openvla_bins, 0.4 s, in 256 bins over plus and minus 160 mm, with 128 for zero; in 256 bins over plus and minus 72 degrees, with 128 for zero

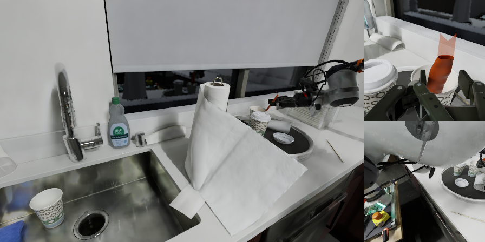R 468 -95 923, -96 7 27, 22 -38 90, 48. Camera 438, 4 -91 -40

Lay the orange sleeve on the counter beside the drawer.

129 129 128 128 128 128 138
